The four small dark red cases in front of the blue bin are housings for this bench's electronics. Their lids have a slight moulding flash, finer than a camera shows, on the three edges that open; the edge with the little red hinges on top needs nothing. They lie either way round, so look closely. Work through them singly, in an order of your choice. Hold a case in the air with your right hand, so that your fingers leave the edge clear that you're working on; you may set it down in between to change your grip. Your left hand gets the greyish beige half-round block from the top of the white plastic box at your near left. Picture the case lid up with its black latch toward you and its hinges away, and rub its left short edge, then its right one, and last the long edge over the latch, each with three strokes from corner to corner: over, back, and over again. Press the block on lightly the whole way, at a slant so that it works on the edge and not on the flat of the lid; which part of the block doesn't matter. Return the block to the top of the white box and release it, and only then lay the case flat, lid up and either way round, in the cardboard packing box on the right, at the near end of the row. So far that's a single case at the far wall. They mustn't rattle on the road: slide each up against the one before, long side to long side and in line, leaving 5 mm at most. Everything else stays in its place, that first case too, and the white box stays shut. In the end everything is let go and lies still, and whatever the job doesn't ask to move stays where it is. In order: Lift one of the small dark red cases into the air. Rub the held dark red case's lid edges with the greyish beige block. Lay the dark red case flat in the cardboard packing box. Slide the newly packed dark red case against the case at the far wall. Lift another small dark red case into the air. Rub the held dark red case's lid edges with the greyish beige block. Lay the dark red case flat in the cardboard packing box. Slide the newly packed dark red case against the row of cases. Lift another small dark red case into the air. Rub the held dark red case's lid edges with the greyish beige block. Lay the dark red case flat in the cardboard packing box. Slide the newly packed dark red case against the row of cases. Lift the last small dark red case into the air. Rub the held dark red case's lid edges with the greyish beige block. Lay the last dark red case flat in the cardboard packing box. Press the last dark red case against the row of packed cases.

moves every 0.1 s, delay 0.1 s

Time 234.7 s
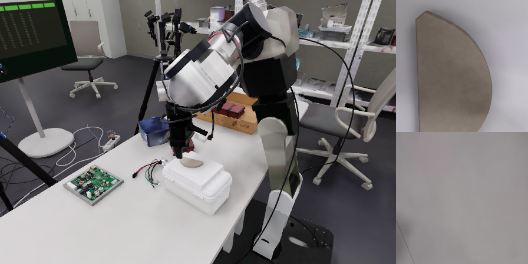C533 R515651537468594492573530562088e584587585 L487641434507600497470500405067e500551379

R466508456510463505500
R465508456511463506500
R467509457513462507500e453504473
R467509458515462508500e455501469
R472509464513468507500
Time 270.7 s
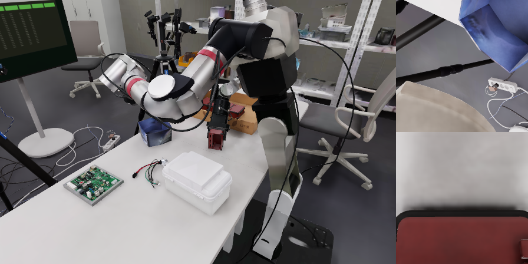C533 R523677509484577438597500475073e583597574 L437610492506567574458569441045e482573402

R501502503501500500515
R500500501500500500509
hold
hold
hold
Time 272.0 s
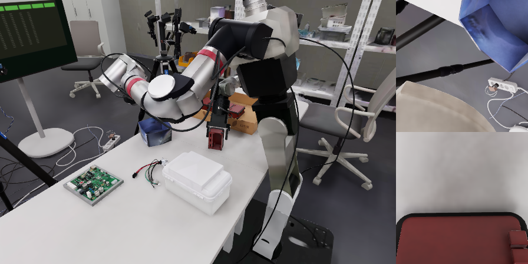C533 R524677510490590457597498474087e579598572 L437610492506567574458569441045e482573402

R496495493528499494500
R496499494524499495500
R497502498516500496500
R497501497509500498500
R498501501505501500500
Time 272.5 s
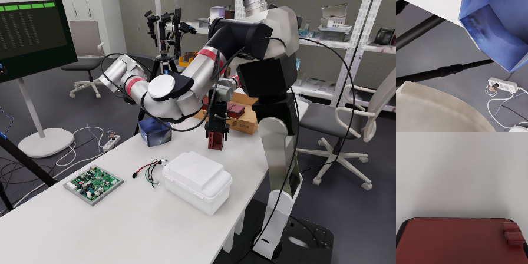C533 R523676508500600497597499475087e566602559 L437610492506567574458569441045e482573402

R498499498
hold
hold
hold
hold
hold
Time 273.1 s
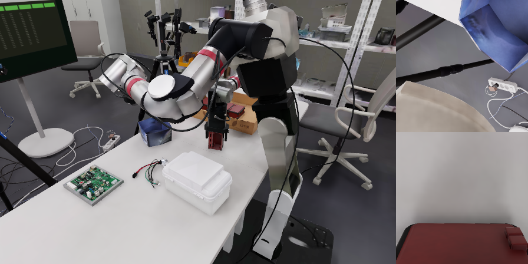C533 R523676508500600500597500475087e564602557 L437610492506567574458569441045e482573402

R499501500
R499502500
R499503500
R499503500501500500500
R499503501
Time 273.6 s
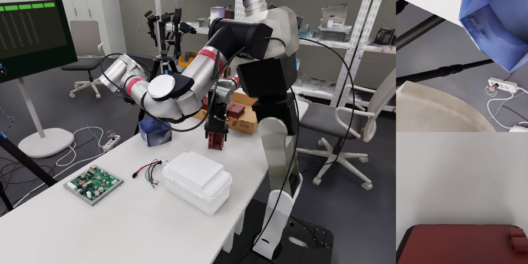C533 R523677508500600500597500474087e564602557 L437610492506567574458569441045e482573402

R499502501
R500500500
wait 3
R500501500
R500502500
R500502500500500500460
R500502500500500500460
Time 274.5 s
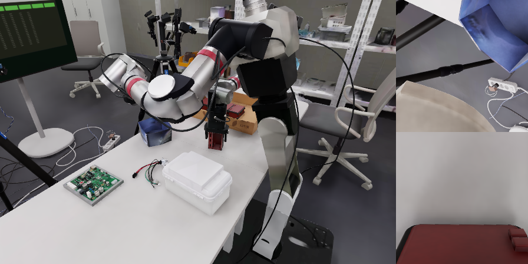C533 R522677508500600501597500475087e564602556 L437610492506567574458569441045e482573402

R500502501500500500460
R500502501500500500460
R500502501500500500460
R500502500500500500460
hold
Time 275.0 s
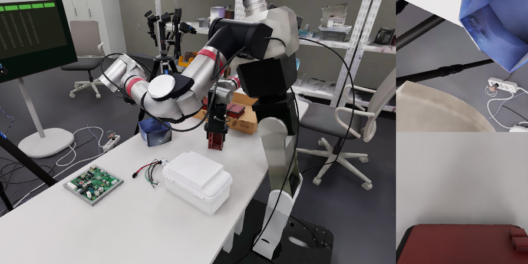C533 R522677508500600501597500475072e564602556 L437610492506567574458569441045e482573402

hold
R500502501
R500502501
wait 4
R500495501
R500488501
R497470499499499502490
R493457499497497504490
R480454495494491512490 L501501500
R470457493492487518490 L502501500
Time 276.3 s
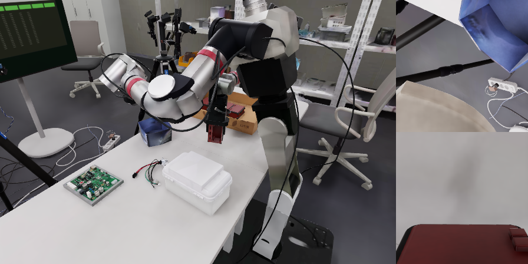C533 R520664507495600497598504479072e563600561 L437610492505567574458569441045e482573402

R459455489489480526490 L507507502
R451453487488475532490 L512513504499500501490
R449452487490473535490 L521522506
R448451487491473536490 L526526508
R458459490494478529490 L528527505
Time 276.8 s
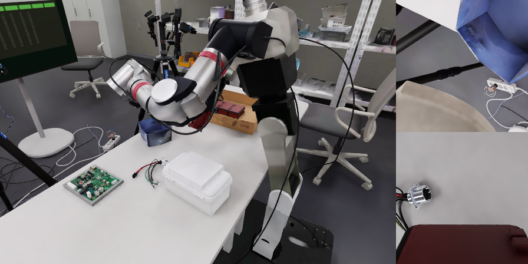C533 R497640499453581466583554514072e563592574 L443616494504567574457568441045e485576401

R466468493496482523490 L526524502
R479481496498489515490 L523518498
R489491500499495508490 L520513495
R496496500500497503490 L513508495
R498499502 L508505497
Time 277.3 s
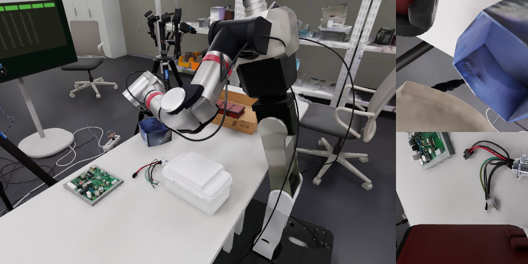C533 R485627496441562449558577526072e561587580 L454625494505567574458568441045e493580398

L503501499
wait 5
L501502500
L502503500
L502503500501500499490
L502503500
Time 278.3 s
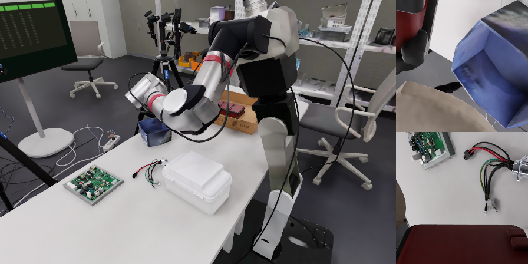C533 R485627496441562449557577527072e561586581 L456627494505567574457569441045e494581397

L502503500
L502502499
L502502499
L502501499
L503501499
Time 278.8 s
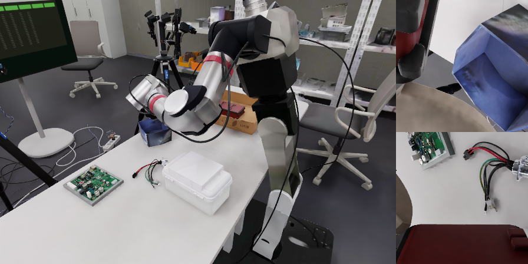C533 R485627496441562449557577527072e561586581 L456627494505566575458569441045e495581397

L503501499
L500500500
hold
hold
hold
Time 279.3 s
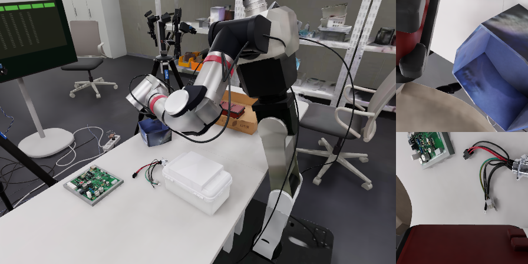C533 R485627496441562448557577527072e561586581 L457627494505566575458569441045e495581397

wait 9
R499500500
hold
hold
hold
hold
L502499501
L503498501
L506496504
L508493506
L509493507
L508493507
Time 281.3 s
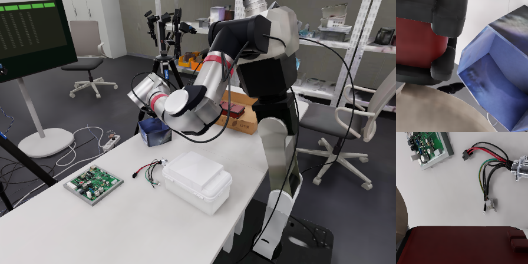C533 R485628496441562449558577527072e560586581 L458626495505567575458569441045e495581397

L508493507
L508493507
L508493506
L509493506
L509493507
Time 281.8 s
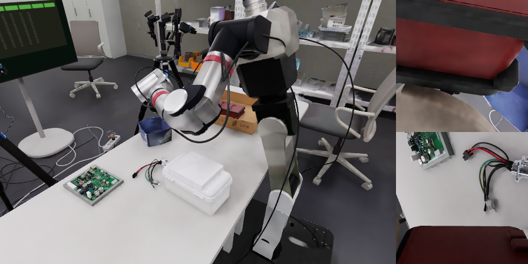C533 R484628496441562449558577527072e560586581 L461622498505567575458569441045e494581397

L509493507
L509492507
L509493506
L509493506
L509493507
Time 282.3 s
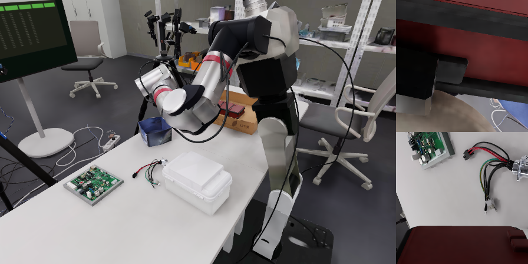C533 R484627496441562448557577527072e560586581 L464619501504567574458569441045e494581398

L509492507
R501500500 L509492507
L509493507
L510493507
L509492507
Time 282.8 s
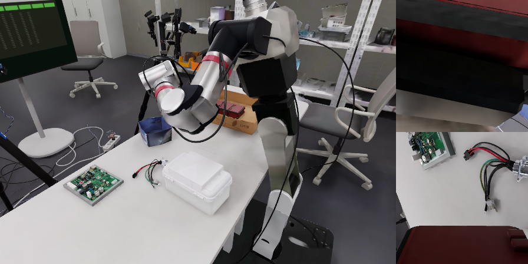C533 R484627496441562449557577527072e560586581 L468616504504567574458569441045e492581399

R500500500 L509492507
L507494505
L506496504
L504498502
L503498502
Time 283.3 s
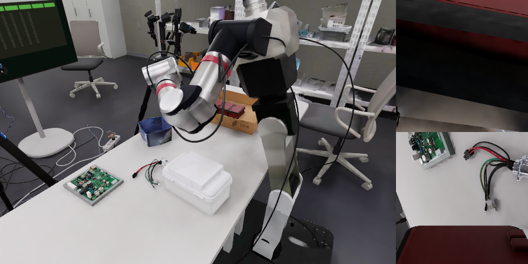C533 R485627496441562448557577527072e560586581 L470613506505567574458569441045e492582400

L502499501
L502499501
L502499501
L502499501
L502499501
L502499501
L501500500
L500502498
L497504496
L495507494
L493509493
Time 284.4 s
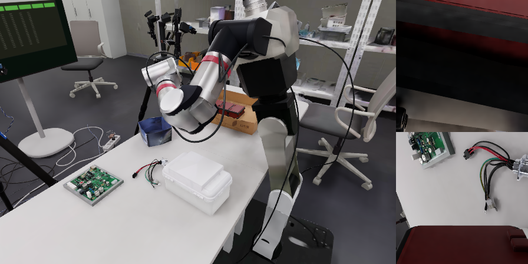C533 R485627496441562448557577527072e560586581 L470613506506565575458570442045e492582400

L492509492
L492509492
L492509492
L492509492
L492509492
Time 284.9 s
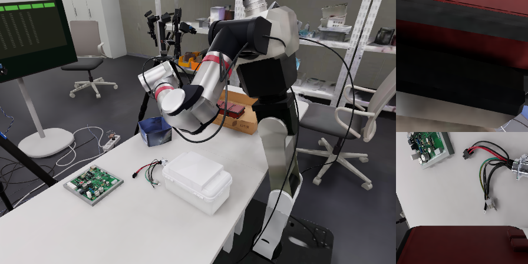C533 R485628496441562448558577527072e560586580 L467616504506566575458570442045e493581399

R500500500 L492509492
R501500500 L492509492
L492510491
L493510491
L493509492
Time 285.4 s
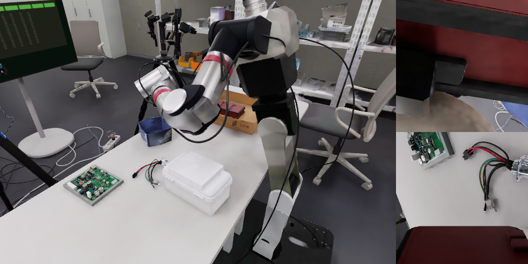C533 R485628496441562449557577527072e561586580 L464620501506566575458570442045e494581398

R501500500 L492509492
L492509491
L493509491
L493509492
L493510492
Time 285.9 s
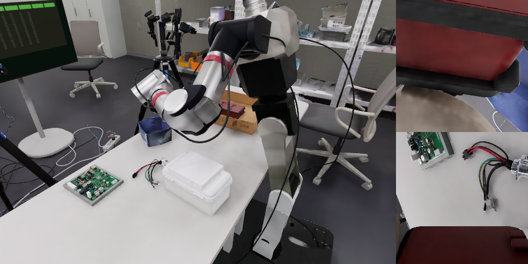C533 R485628496441562449558577527072e561586581 L461623498506566575458570442045e495581397

L493510492
L493509492
R499500500 L493509492
L493509491
L494507493
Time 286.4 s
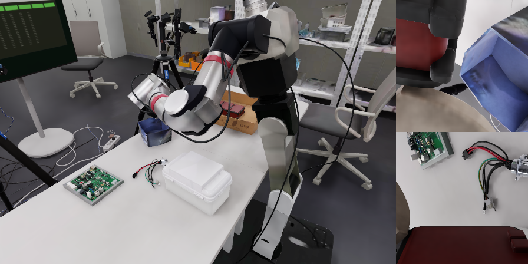C533 R485628496441562449558577527072e561586581 L458627495506566575458570442045e495581397

L496506494
L498504496
L499503497
L499503498
L499503498
L499503497
L499503497
R500500500 L499503498
L499503498
R500500499 L500501498
L502500500
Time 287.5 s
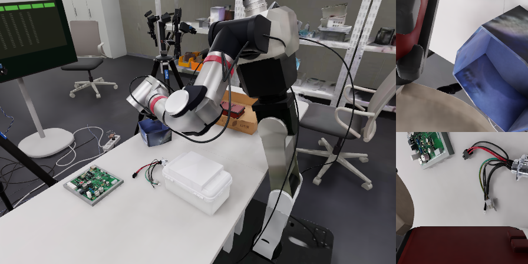C533 R485628496441562448557577527072e561586581 L457628494505566575458570442045e496581397

L504497502
L506495504
L508493506
R501500500 L509493506
L508494506
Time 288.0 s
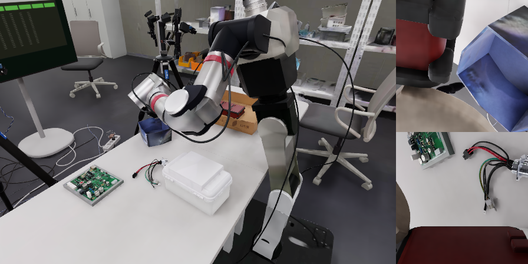C533 R485628496441562449557577527072e561586580 L459626495505566575458569441045e495581397

L508494506
L508494506
L508493506
L508493506
L508494506
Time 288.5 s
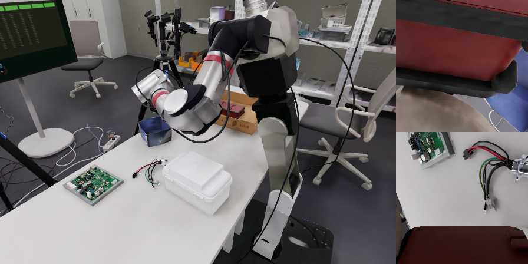C533 R485628496441562449557577527072e561586580 L462623498505566575458569441045e495580397

L507494506
L508493506
L508493506
L507493506
L507493506
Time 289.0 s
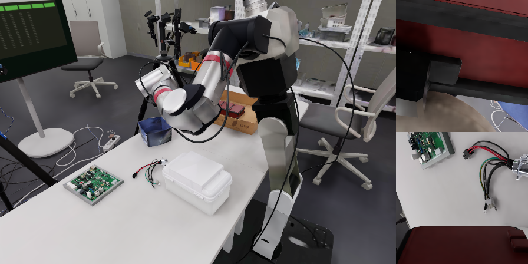C533 R485627496441562448557577527072e561586580 L465619501505567575458569441045e494581398

L508493506
L508493506
L507493506
L508493506
L508493506
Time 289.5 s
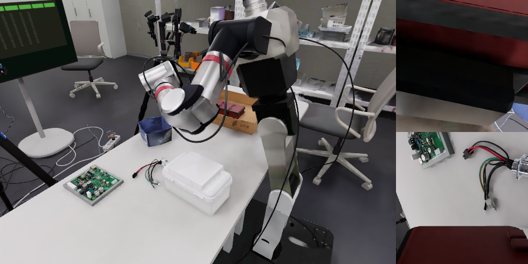C533 R485628496441562449557577527072e561586580 L468616504505567574458569441045e493581399

L507493507
L507493507
L506495505
R501501499 L505496503
L503498502
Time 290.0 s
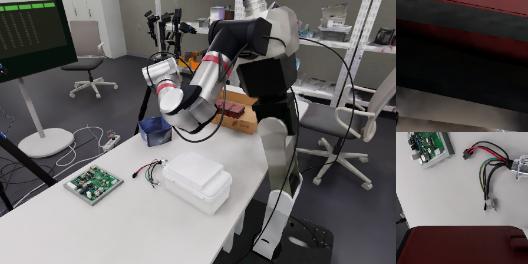C533 R485628496441562449557577527072e561586580 L471613506505567574458569441045e492581400

L502499501
hold
hold
L496498501
L492496501
R501500501 L485495498499499501490
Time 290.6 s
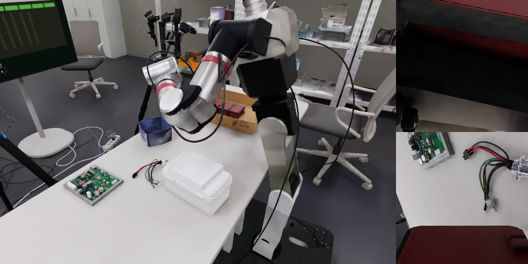C533 R485628496441562449557577527072e561586581 L471613507506566574458570441045e491581400

R502500502500501499490 L480495495498499502490
R510502510500503496490 L486502481494498502490
R517503517500505494490 L494509469490497501490
R528505529500509491490 L503518453484496501490
R536505536499511488490 L507523443480496502490
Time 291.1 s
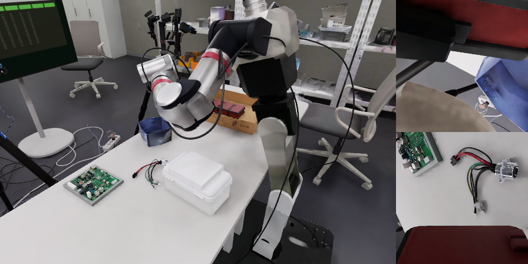C533 R490629502442566452564573523072e566585584 L467615497504575566460561432045e490575396

R541506541500512486490 L512528437479497502490
R543506543500512486490 L515529435479497502490
R544506544500513486490 L520531434479498501490
R544507545501513486490 L523532435479499501490
R545506544501513486490 L527534434480500500490
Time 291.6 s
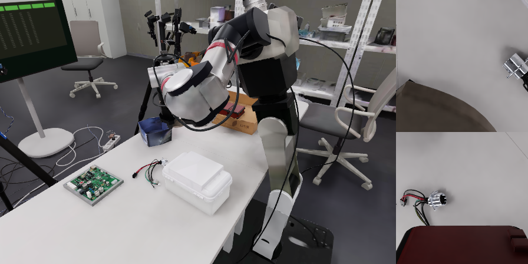C533 R511632524450579465583555506072e585575594 L476630464499594533462530413045e499563383

R545506544501513486490e539468511 L531535434481501499490
R544506543502512487490e537464508 L530533443483501500490e517485489
R544506544502513487490 L527529453486501500490e513491493
R544506544502513487490 L518524469491501499490
R545506544502512487490 L511521480495500500490
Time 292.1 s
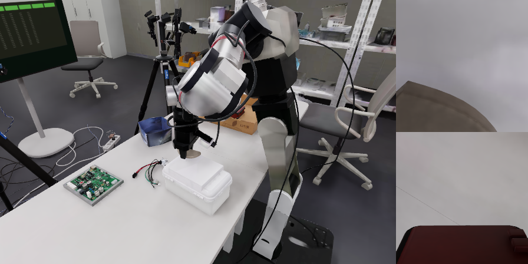C533 R533635548464591478593533485072e603556600 L490646435500600503461503408045e509557377

R545506544503512487490 L503517492
R545506546504513487490 L501515498
R544506544504513487490 L497510501
R545507545504512487490 L498506500
R545506544504511488490 L497503500
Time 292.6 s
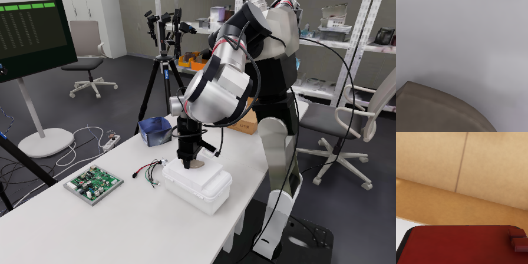C533 R556638571482598490593513465072e609533600 L493654432501600500461500408045e512561378

R545506545505512488490 L497501500
R538505537504510490490 L497501500500500500523
R532504530503507492490 L497501500500500500523
R522502520502505494490 L497500500500500501519
R514501512502503496490 L498500500
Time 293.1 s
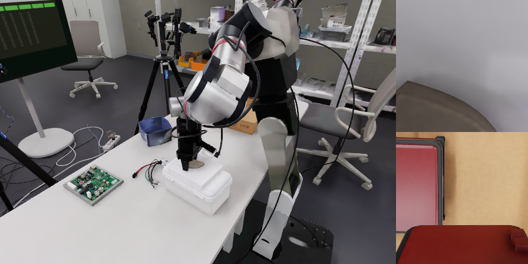C533 R574641591498600498587501450072e610523598 L493654432501600500461500408065e512561378

R507501505 L499499500
R504500502 L500498500
R502500500 L497487501500498499500
L495477501499497498500
L489474502498496498500e477479501
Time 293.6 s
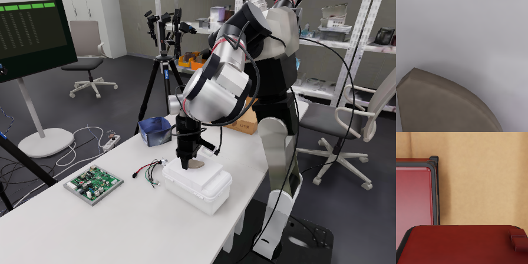C533 R576641593500600500586500449072e610523598 L492651432502600500463501407067e510559378

L486475504498494496500e472478504
L487482504499496497500
L490489502499498499500
L495495500
L497498500
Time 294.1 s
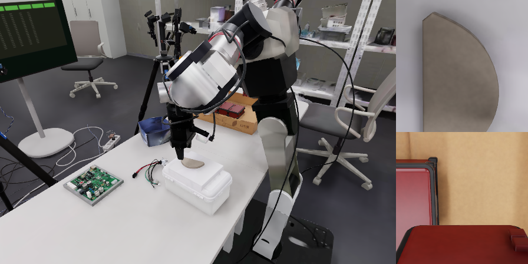C533 R576641593500600500586500449072e610523598 L488642433507600498469501405067e502552379

hold
hold
R503506502
R507513505
R515530510
R521543514
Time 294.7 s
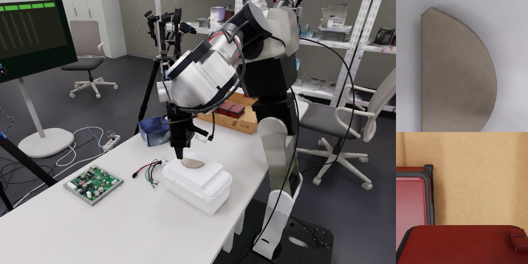C533 R579645595501600500586499449072e610527598 L487642433507600498470500405067e501552379

R526552516
R527555519
R522546514
R515536510
R506523505
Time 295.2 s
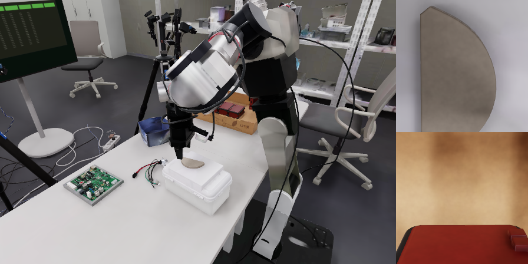C533 R591670603501600500586499449072e614546598 L487641433507600498470500405067e501552379

R501514502
R498508501
R498504500
R498501501500500501514
R497501501500500501512
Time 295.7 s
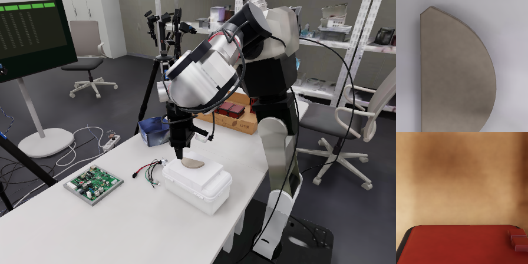C533 R592675603501600500586499449073e614552597 L487641433507600498470500405067e501552379

R498501501500500501509
R498501501
hold
hold
R499500500
